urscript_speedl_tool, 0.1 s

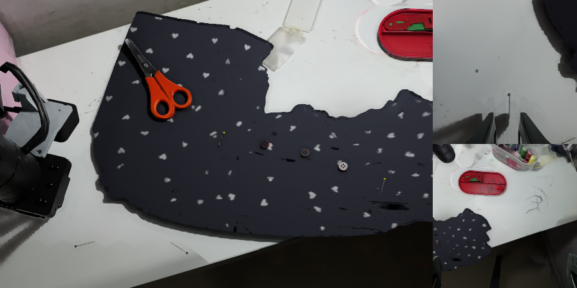R 282 397 272, 0 88 47, 100 0 0, 98. L -267 682 220, 4 100 6, 96 -3 -26, 20. Camera 708, -9 92 38, 100 9 0

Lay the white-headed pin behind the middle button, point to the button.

speedl(in_tool([0.000, 0.000, 0.000, 0.00, 0.00, 0.00]), a=5) # right
rq_move(0) # right
speedl(in_tool([-0.008, 0.003, 0.029, 0.01, -0.19, 0.00]), a=5) # left
rq_move(199) # left
